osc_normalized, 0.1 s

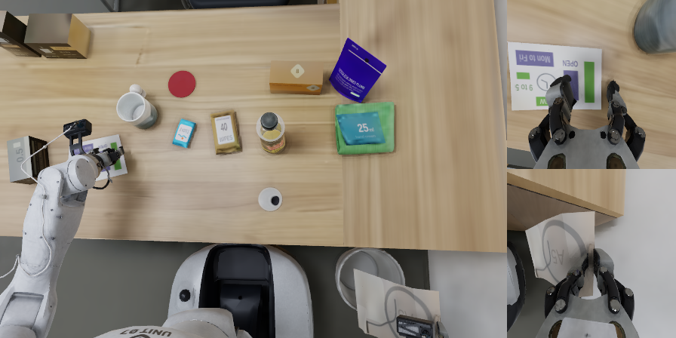R 50 -550 117, 58 -46 -67, -1 -83 56, 9. L 487 342 32, 43 12 -89, 27 -96 1, 60. Camera 305 -200 936, 14 10 -98, 1 -99 -10

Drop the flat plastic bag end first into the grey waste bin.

[-0.010, 0.007, -0.080, 0.001, 0.004, 0.005, 1.00, 0.000, 0.000, 0.000, 0.000, 0.000, 0.000, 0.00]
